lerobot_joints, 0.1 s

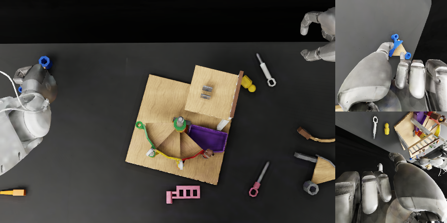R joints 101 -51 -16 70 -81 13 7, 583 -269 250, 1 26 -97, -100 6 0, 37, tips -51 -71 197, -48 -117 197, -26 -77 96, -8 -80 90, 10 -86 79. L joints 98 -50 -46 76 -133 7 -17, 518 404 66, 27 65 -71, 93 -38 0, 34, tips -49 74 195, -47 116 195, -25 79 99, -6 81 93, 14 87 84. Camera 260 33 1030, 20 0 -98, 2 -100 0
{"right_j1.pos": 101.2, "right_j2.pos": -51.4, "right_j3.pos": -16.2, "right_j4.pos": 70.1, "right_j5.pos": -80.8, "right_j6.pos": 12.8, "right_j7.pos": 7.2, "right_grip.pos": 38, "right_thumb_x.pos": -51.1, "right_thumb_y.pos": -71.4, "right_thumb_z.pos": 197.3, "right_index_x.pos": -47.6, "right_index_y.pos": -116.8, "right_index_z.pos": 197.2, "right_middle_x.pos": -26.4, "right_middle_y.pos": -77.1, "right_middle_z.pos": 95.7, "right_ring_x.pos": -8.2, "right_ring_y.pos": -80.0, "right_ring_z.pos": 90.2, "right_little_x.pos": 10.0, "right_little_y.pos": -86.2, "right_little_z.pos": 79.2, "left_j1.pos": 98.0, "left_j2.pos": -49.8, "left_j3.pos": -45.6, "left_j4.pos": 75.7, "left_j5.pos": -133.2, "left_j6.pos": 7.3, "left_j7.pos": -17.1, "left_grip.pos": 35, "left_thumb_x.pos": -49.1, "left_thumb_y.pos": 73.8, "left_thumb_z.pos": 194.6, "left_index_x.pos": -46.9, "left_index_y.pos": 116.4, "left_index_z.pos": 195.0, "left_middle_x.pos": -24.8, "left_middle_y.pos": 79.5, "left_middle_z.pos": 98.5, "left_ring_x.pos": -5.6, "left_ring_y.pos": 81.1, "left_ring_z.pos": 93.1, "left_little_x.pos": 13.8, "left_little_y.pos": 86.8, "left_little_z.pos": 83.6}

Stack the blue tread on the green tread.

{"right_j1.pos": 101.2, "right_j2.pos": -51.4, "right_j3.pos": -16.2, "right_j4.pos": 70.1, "right_j5.pos": -80.8, "right_j6.pos": 12.8, "right_j7.pos": 7.2, "right_grip.pos": 41, "right_thumb_x.pos": -50.8, "right_thumb_y.pos": -72.1, "right_thumb_z.pos": 197.1, "right_index_x.pos": -47.5, "right_index_y.pos": -116.5, "right_index_z.pos": 197.1, "right_middle_x.pos": -26.4, "right_middle_y.pos": -77.1, "right_middle_z.pos": 95.7, "right_ring_x.pos": -8.3, "right_ring_y.pos": -80.1, "right_ring_z.pos": 90.2, "right_little_x.pos": 9.9, "right_little_y.pos": -86.3, "right_little_z.pos": 79.0, "left_j1.pos": 97.4, "left_j2.pos": -49.4, "left_j3.pos": -45.4, "left_j4.pos": 74.8, "left_j5.pos": -132.7, "left_j6.pos": 7.1, "left_j7.pos": -17.2, "left_grip.pos": 32, "left_thumb_x.pos": -49.1, "left_thumb_y.pos": 73.9, "left_thumb_z.pos": 194.5, "left_index_x.pos": -46.6, "left_index_y.pos": 115.6, "left_index_z.pos": 194.7, "left_middle_x.pos": -24.8, "left_middle_y.pos": 79.4, "left_middle_z.pos": 98.6, "left_ring_x.pos": -5.6, "left_ring_y.pos": 81.1, "left_ring_z.pos": 93.1, "left_little_x.pos": 13.8, "left_little_y.pos": 86.8, "left_little_z.pos": 83.6}
